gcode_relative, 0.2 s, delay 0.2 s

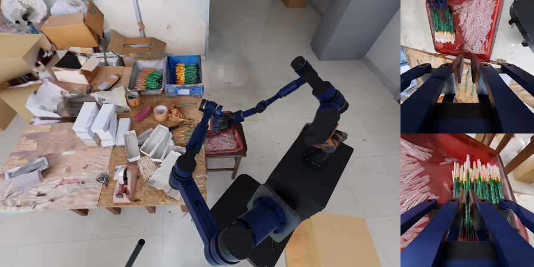R 570 -358 -139, 65 34 -69, 66 -70 27, 5. L 486 -94 89, 29 -24 -93, -71 60 -38, 13. Camera 23 523 1077, 41 -44 -80, -74 -67 -1

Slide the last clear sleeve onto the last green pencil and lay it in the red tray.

T1 G91 G1 X0.2 Y0.1 Z-2.6 A0.0 B0.0 C0.0 S3.5
T2 G91 G1 X0.0 Y0.0 Z0.0 A0.0 B0.0 C0.0 S14.6
